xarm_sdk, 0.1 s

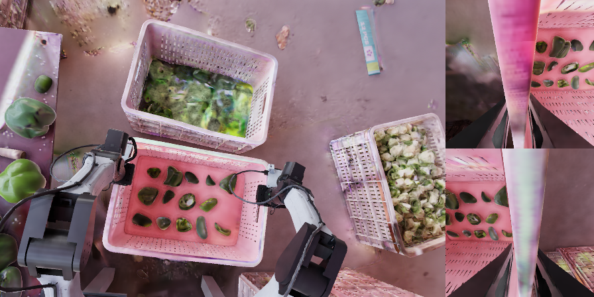R 354 -309 -100, -5 1 -100, -1 -100 -1, 31. L 357 187 -104, -6 -1 -100, 0 -100 1, 30. Camera 302 32 850, 21 -17 -96, 13 -97 20
right.set_servo_cartesian([354.4, -308.6, -99.9, -179.6, 2.8, -0.6])
right.set_gripper_position(264)
left.set_servo_cartesian([357.5, 187.3, -104.3, 179.6, 3.2, 0.2])
left.set_gripper_position(256)

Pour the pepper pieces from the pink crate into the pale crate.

right.set_servo_cartesian([352.5, -309.2, -105.0, -179.8, 2.4, -0.2])
right.set_gripper_position(0)
left.set_servo_cartesian([358.4, 186.4, -105.5, 179.7, 2.6, -0.2])
left.set_gripper_position(0)
